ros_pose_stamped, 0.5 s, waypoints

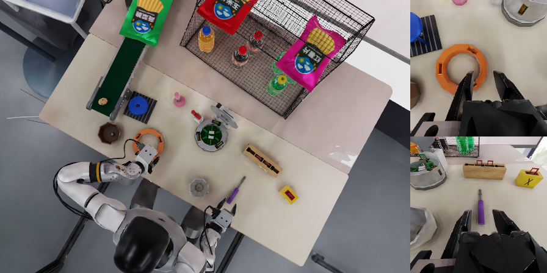R 186 -190 53, 85 -8 -51, -10 -100 0, 37. L 213 151 50, 58 -11 -81, -19 -98 0, 35. Camera 263 -42 1268, 8 4 -100, 47 -88 0
right_pose: {position: {x: 0.1858, y: -0.1900, z: 0.0533}, orientation: {x: 0.869, y: -0.042, z: 0.492, w: 0.024}}
right_gripper: {position: 0.0373}
left_pose: {position: {x: 0.2127, y: 0.1508, z: 0.0496}, orientation: {x: 0.947, y: -0.091, z: 0.306, w: 0.028}}
left_gripper: {position: 0.0352}

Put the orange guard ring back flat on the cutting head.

right_pose: {position: {x: 0.1858, y: -0.1901, z: 0.0534}, orientation: {x: 0.869, y: -0.042, z: 0.492, w: 0.024}}
right_gripper: {position: 0.0384}
left_pose: {position: {x: 0.2080, y: 0.1509, z: 0.0465}, orientation: {x: 0.950, y: -0.091, z: 0.299, w: 0.029}}
left_gripper: {position: 0.0346}
